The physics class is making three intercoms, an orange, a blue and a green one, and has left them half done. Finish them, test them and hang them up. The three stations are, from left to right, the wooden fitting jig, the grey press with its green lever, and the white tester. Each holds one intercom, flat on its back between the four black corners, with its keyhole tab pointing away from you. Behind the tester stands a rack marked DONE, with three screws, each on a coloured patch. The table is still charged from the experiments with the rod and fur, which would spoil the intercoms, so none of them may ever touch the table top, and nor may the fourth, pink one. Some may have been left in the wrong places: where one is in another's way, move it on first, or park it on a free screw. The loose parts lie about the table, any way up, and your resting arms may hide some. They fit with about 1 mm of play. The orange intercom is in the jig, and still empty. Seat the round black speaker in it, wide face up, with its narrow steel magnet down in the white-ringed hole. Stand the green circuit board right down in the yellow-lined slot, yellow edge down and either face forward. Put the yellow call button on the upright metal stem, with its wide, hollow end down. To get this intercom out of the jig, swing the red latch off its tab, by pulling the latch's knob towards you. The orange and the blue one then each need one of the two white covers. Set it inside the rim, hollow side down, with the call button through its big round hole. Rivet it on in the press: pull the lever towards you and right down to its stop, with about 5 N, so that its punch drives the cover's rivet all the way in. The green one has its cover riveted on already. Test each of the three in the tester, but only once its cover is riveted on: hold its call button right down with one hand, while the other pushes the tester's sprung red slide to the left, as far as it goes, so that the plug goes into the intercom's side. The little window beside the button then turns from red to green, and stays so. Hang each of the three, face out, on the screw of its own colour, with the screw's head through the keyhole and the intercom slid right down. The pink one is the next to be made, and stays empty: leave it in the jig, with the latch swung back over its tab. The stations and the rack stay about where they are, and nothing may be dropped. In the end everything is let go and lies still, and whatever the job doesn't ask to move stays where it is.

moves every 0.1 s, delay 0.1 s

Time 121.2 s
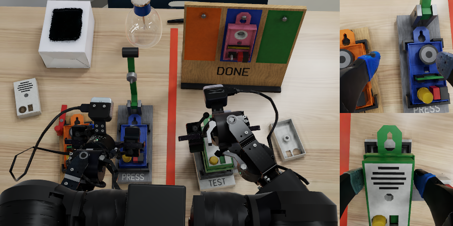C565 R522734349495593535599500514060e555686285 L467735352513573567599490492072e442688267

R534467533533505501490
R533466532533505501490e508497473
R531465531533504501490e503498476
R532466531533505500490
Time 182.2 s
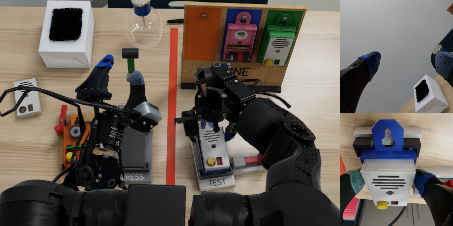C565 R520743347502597476599501514060e545672316 L477676361519480596557582506070e432685269

R500504499
hold
hold
hold
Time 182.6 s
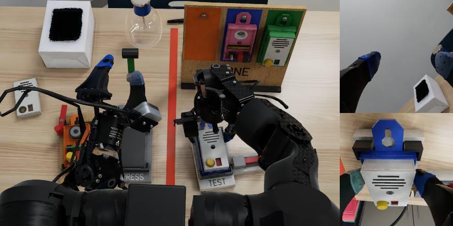C565 R520744347502597476599502514060e543672316 L477676361519480596557582506070e432685269

R500501500500500500514
R500501500500500500513
R500501499500500500511
R499500499
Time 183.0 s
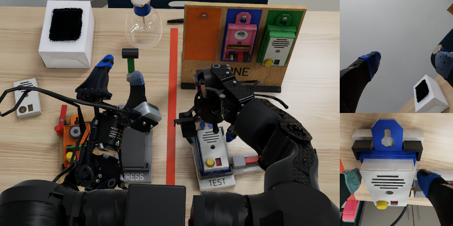C565 R520744347502597476599501514071e543672316 L477676361519480596557582506070e432685269

hold
hold
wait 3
R501488502 L508511503492501495460
R502476504 L517522507485503491460
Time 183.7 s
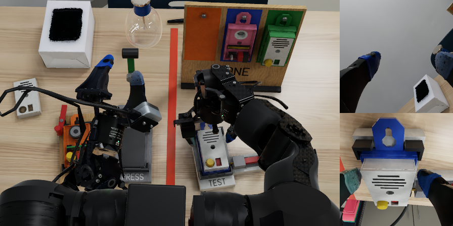C565 R520744346502597475599502514071e545672316 L477677361519482596558581504064e433685269

R514466504506499501460 L527532509478505486460
R524460502513497502460 L532537510474505484468
R541472494521495504460 L538539505472507485481
R550487488526493506468 L542538500472509488494
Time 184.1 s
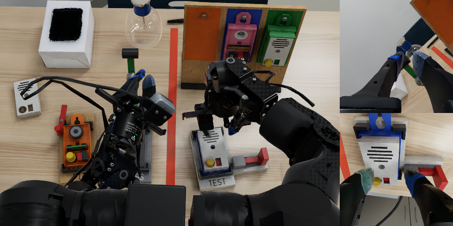C565 R526731347499599488599503517033e559668311 L488691363526511596570566474009e439688272

R557497482527493505480 L544538491471510492500
R556499482527493505494 L545537485471512495500e525506512
R549507483524493505500 L544536477471514498500
R547517484520495503500 L540534473472514500500
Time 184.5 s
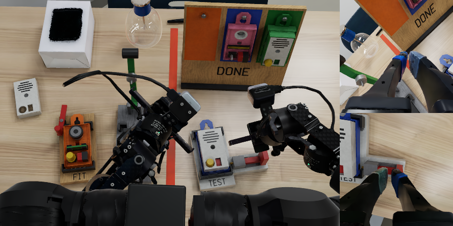C565 R547730342490596527596502528004e580662289 L506709358542547578567541438003e448691277

R528527488510498502500 L533530467473515504500
R514533491502500499500 L527529464474516507500
R502520497 L520525462475517509500e506499521
R499509496 L514524461476517510500e503498524
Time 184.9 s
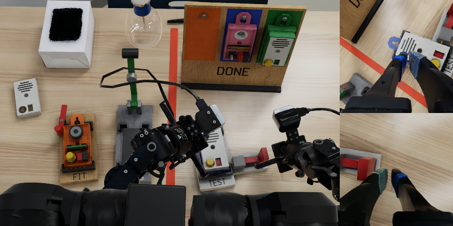C565 R557739339488591541595499531004e584658281 L518723342551575541548515414003e454691281

L507523475485513508500
L503526486492508506500
L502517493496504503500
L501505498e497499507
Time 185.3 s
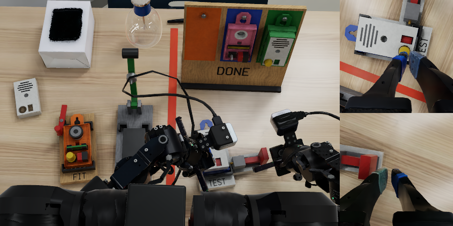C565 R556740338487591540595500531004e584659281 L520733331547587517533500406003e456691286

L501498501e496499506
L498499502
L498500502
hold
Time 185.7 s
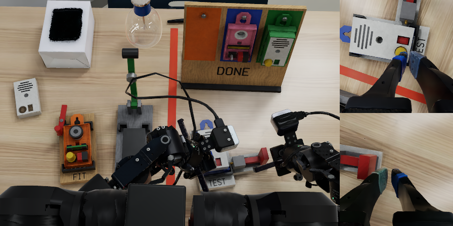C565 R557740338487591540595500531004e584659281 L521734331547587515532499405003e455691288

hold
hold
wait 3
L500506502
L500511504
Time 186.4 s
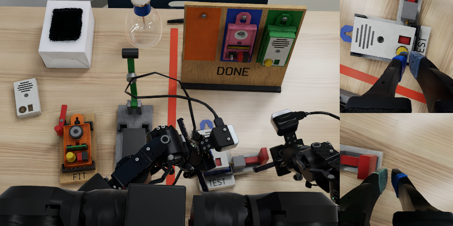C565 R557740338487591540595500531004e583659281 L521734331548586516532500405003e455691288

L500515504
L501514503
R495499499 L502508501e496497510
R490499499 L501504500e494497510
